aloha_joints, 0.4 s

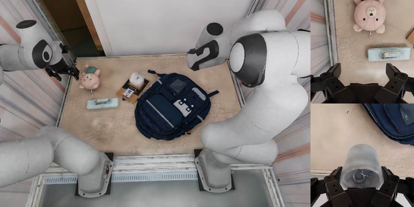R joints -19 8 20 -140 -11 168 143, 572 -282 162, 36 1 -93, -5 100 -1, 71. L joints -28 -25 45 -146 21 126 -44, 400 433 235, 0 0 -100, 0 -100 0, 85. Camera -163 -24 951, 48 1 -88, -3 -100 -2
[-0.490, -0.438, 0.780, -2.548, 0.374, 2.193, -0.765, 1.00, -0.333, 0.132, 0.354, -2.443, -0.191, 2.933, 2.493, 0.84]

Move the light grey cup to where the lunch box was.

[-0.490, -0.438, 0.780, -2.548, 0.374, 2.193, -0.765, 1.00, -0.302, 0.101, 0.424, -2.400, -0.139, 2.836, 2.454, 0.37]
